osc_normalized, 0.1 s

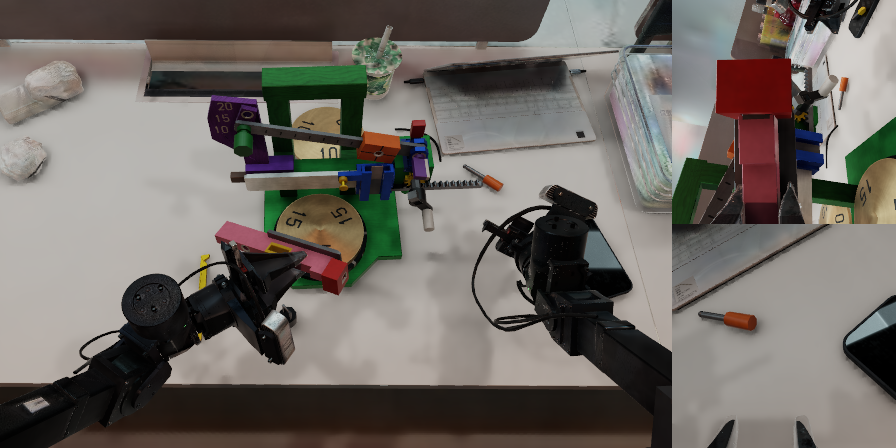R 458 -263 91, 81 -5 -59, -25 -93 -27, 26. L 309 71 209, 63 -77 -8, -27 -13 -95, 15. Camera 17 -5 862, 48 4 -88, 11 -99 1

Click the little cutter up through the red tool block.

[-0.030, -0.080, -0.042, -0.087, 0.005, -0.060, 0.42, 0.000, 0.000, 0.000, 0.000, 0.000, 0.000, 1.00]
